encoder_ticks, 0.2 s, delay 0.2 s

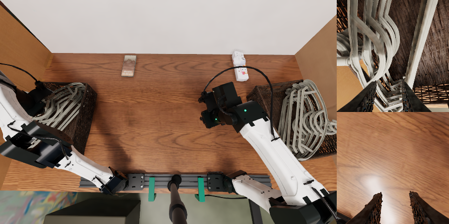R joints 21 77 67 -60 -7 -3, 272 -125 181, 28 23 -93, 43 -90 -10, 31. L joints 46 125 124 -77 -6 76, 298 602 184, 6 24 -97, -45 -86 -24, 31. Camera 61 31 791, 36 1 -93, 1 -100 -1
2284,2929,2811,1370,1969,2013,31,2573,3466,3457,1168,1979,2913,31

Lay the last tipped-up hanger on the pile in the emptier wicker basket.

2284,2929,2811,1370,1969,2013,32,2569,3330,3501,1047,2007,2902,32
